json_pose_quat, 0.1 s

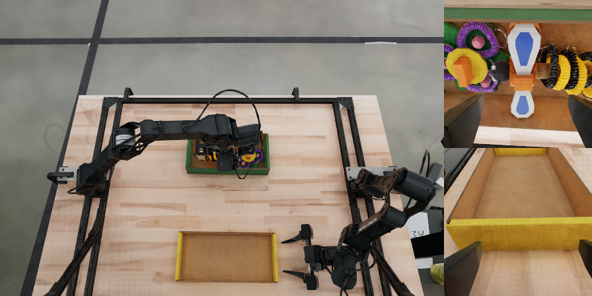R -226 -182 37, 1 92 -40, 100 -1 0, 80. L 117 4 104, 25 -6 -97, 1 100 -6, 70. Camera -301 6 1047, 41 1 -91, 0 -100 -1
{"right": {"position": [-0.226, -0.182, 0.037], "rotation": [0.386, -0.595, -0.589, -0.387], "gripper": 0.080}, "left": {"position": [0.117, 0.004, 0.104], "rotation": [0.124, 0.000, 0.992, -0.032], "gripper": 0.070}}

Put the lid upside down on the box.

{"right": {"rotation": [0.386, -0.595, -0.590, -0.386]}, "left": {"position": [0.116, 0.004, 0.108], "gripper": 0.080}}
